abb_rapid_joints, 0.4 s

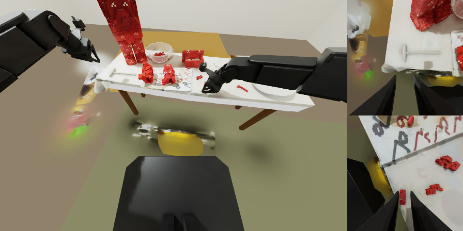R joints -75 42 96 -90 -75 9 48, 602 -144 14, 24 37 -90, 86 -52 2, 23. L joints 69 -54 -64 73 75 8 -70, 690 409 123, 42 -5 -91, -12 -99 0, 35. Torso joints 260. Base. Camera 219 27 397, 50 -1 -87, 0 -100 1
T_ROB_R: MoveAbsJ [-75.0,42.4,96.0,-89.6,-75.1,8.8,47.6], vmax, fine, tool0;
T_ROB_R: g_MoveTo 23.5;
T_ROB_L: MoveAbsJ [69.5,-53.9,-63.8,72.5,74.9,8.1,-70.3], vmax, fine, tool0;
T_ROB_L: g_MoveTo 35.1;
Set_torso [260.0];
Set_base [0.0,0.0,0.0];

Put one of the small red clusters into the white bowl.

T_ROB_R: MoveAbsJ [-74.8,42.3,96.1,-89.6,-75.3,9.2,47.9], vmax, fine, tool0;
T_ROB_R: g_MoveTo 13.0;
T_ROB_L: g_MoveTo 35.6;
